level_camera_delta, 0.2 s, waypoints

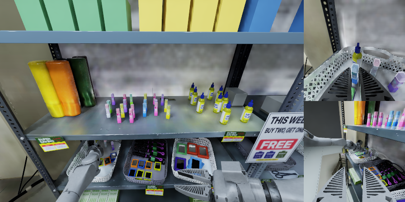R 108 470 276, -87 36 35, 37 0 93, 50. L -400 694 639, -36 50 79, 91 0 41, 24. Base. Camera 749, 0 45 89, 100 0 0

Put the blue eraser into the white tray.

R500500500500500500501 L500500500500500500497 B500500500
